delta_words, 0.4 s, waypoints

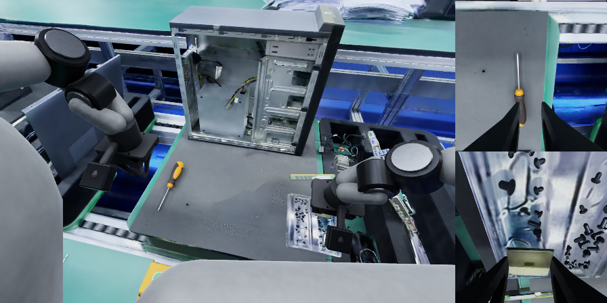R 235 481 290, 6 97 24, -97 0 23, 38. L -191 377 318, 1 100 0, -98 1 22, 20. Base. Camera 507, 0 70 71, 100 0 0

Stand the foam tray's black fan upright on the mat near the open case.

R right 1 away 1 tipaway 0 open 15 L tipright 1 open 1 B500500500
